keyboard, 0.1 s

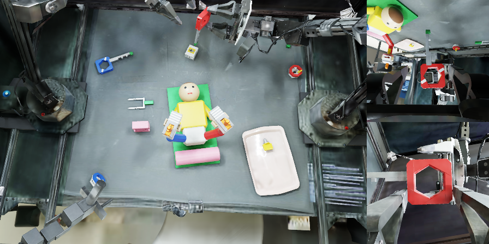R 85 687 521, -99 -7 13, 9 -99 11, 54. L 16 689 538, 67 50 -54, 57 12 81, 70. Camera 909, 1 96 28, 100 -1 0

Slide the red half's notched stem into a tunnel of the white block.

R> a2 f3 s1 x41
